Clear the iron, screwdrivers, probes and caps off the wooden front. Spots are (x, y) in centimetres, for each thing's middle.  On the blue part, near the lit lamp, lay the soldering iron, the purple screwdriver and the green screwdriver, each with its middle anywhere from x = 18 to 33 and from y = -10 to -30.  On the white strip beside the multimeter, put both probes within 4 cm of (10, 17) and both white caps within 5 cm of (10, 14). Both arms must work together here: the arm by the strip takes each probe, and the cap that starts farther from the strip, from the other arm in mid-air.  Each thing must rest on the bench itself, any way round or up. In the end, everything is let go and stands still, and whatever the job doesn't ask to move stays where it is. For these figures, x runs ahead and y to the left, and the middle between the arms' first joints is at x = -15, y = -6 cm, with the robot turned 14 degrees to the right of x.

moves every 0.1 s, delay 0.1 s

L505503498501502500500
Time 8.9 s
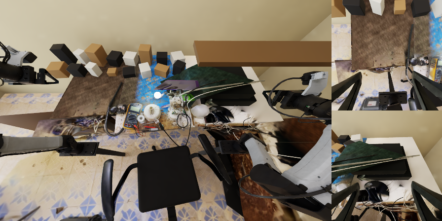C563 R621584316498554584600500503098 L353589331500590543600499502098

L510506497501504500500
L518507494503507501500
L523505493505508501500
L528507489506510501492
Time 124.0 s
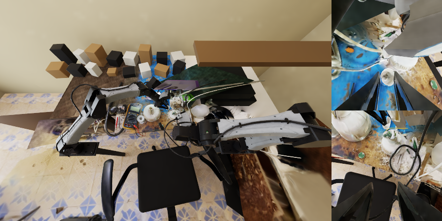C563 R521639290479587545590500543047 L502655336574561471487471405029

L467452520496495489490
L464447509495493488490
L463443499495491489490
L468438481496489491490
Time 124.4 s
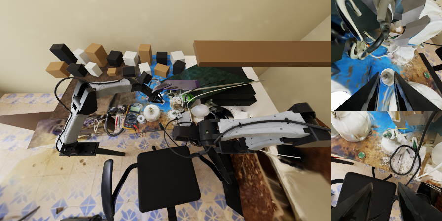C563 R521639290479587545590500543047 L492647343581554476492470405029

L475437470498488493490
L478442462498486495490
L479450460498484497490
L485468454497484500490
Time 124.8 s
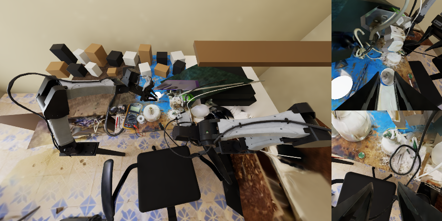C563 R521639290479587545590500543047 L483630336588546487501471404029

L489482454497484501490
L492492466498486502490
L496504471498485503490
L500511473499485503490
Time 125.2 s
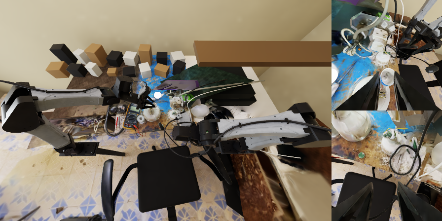C563 R521639290479587545590500543047 L482625321589546498514470406029

L500512474499487504490
L501517478499487505490
L502520484500487505490
L503525483500487506490
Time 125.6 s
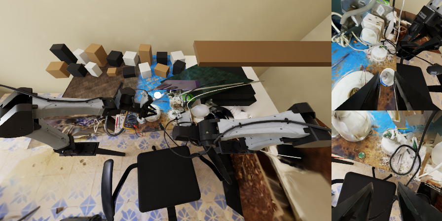C563 R521639290479587545590500543047 L484632312586550505523470407029

L500524487500490506490
L501533488499489507490
L503539487500488507490
L503538486499489507490
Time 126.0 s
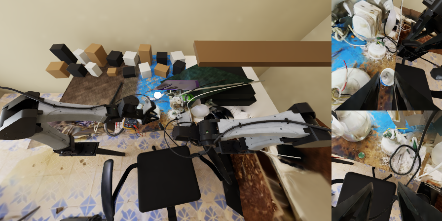C563 R521639290479587545590500543047 L487638307584553512531472409029

L510532490500490506490
L517523497501490504490
L522518502501491503490
L525509506501493501490
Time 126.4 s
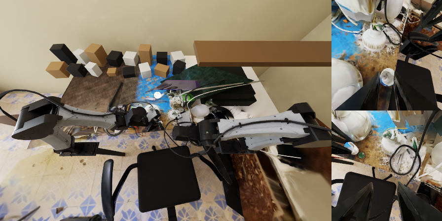C563 R521639290479587545590500543047 L491650302578560517540474412029

L517502507501495500490
L514501507501497500490
L513502505
L513501504
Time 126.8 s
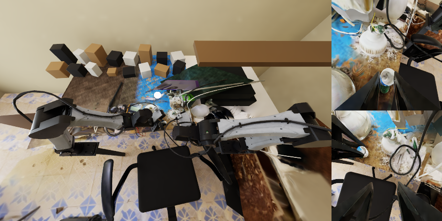C563 R521639290479587545590500543047 L497653304577560520543474413029

L510502503
L509502502
L509502502
L507501502
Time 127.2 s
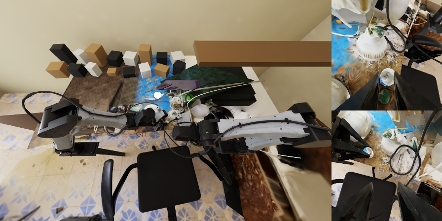C563 R521639290479587545590500543047 L501655305577560521543474413029

L506500501500499499490
L506499501
L504499499
L503498497499500499490
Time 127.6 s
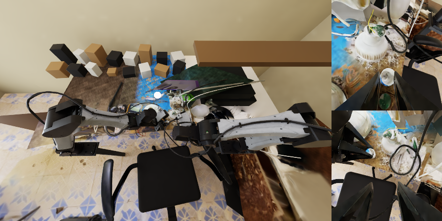C563 R521639290479587545590500543047 L502656306577560521543474414029

L502498497
L502498497
L502498498
L502498498
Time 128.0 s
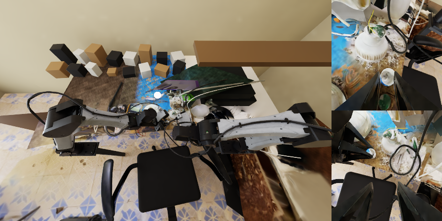C563 R521639290479587545590500543047 L502656306577560521543474414029

L502498498
L502498498
L502498499
L501498500
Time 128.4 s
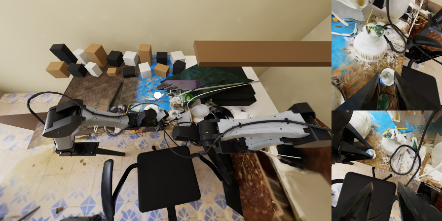C563 R521639290479587545590500543047 L502656305577560520543473414029

L501498501
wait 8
L500500500501501500514
L500500500501500500514
L500500500500500500512
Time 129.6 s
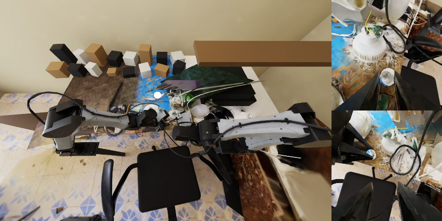C563 R521639290479587545590500543047 L502655305578560520543473414035

hold
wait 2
L494496498501501499500
L487492495
L478491491
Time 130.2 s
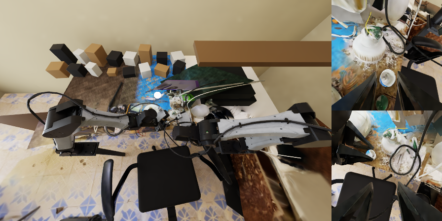C563 R521639290479587545590500543047 L503655305578559520543473414041

L471489489
L471476486502500497500
L470469483504500495500
L467466483505500494500
